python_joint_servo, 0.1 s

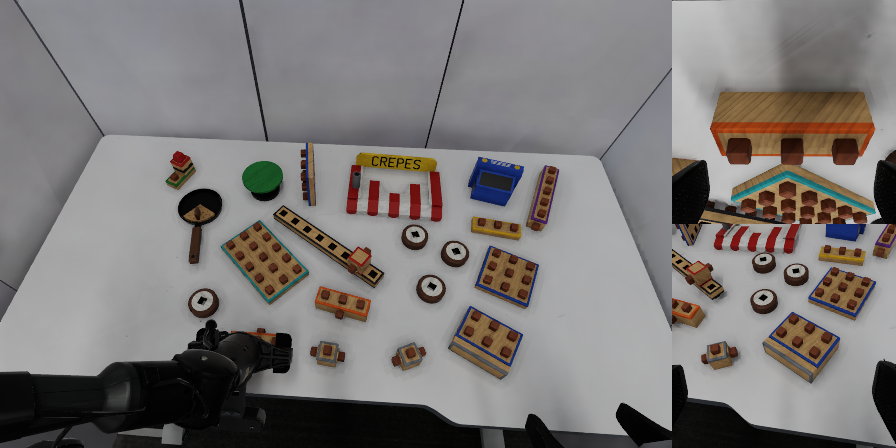R joints 2 -1 -26 11 64 -5, 103 -263 227, 82 21 -53, 19 -98 -10, 99. L joints -60 86 -30 57 34 73, 212 138 65, 50 -1 -86, 0 100 -1, 88. Camera 20 -8 695, 56 4 -83, 7 -100 0
right.servo_j([0.037, -0.015, -0.451, 0.191, 1.125, -0.095])
right.gripper.move(0.099)
left.servo_j([-1.045, 1.508, -0.516, 0.999, 0.588, 1.274])
left.gripper.move(0.088)

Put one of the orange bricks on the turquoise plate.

left.servo_j([-1.021, 1.538, -0.514, 1.035, 0.561, 1.259])
